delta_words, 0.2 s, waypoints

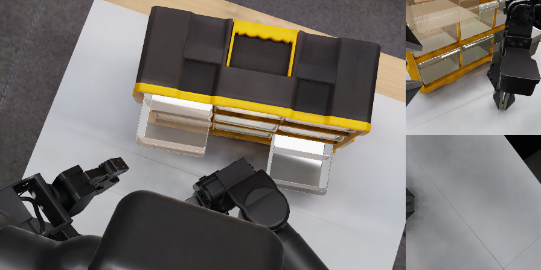R 8 1228 58, -17 98 -11, -51 1 86, 5. L -156 1029 103, 62 67 42, -50 74 -45, 33. Camera 1248, 0 99 16, 100 0 0

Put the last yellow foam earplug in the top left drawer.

R right 8 up 51 away 6 tipaway 0 close 1 L right 0 close 1
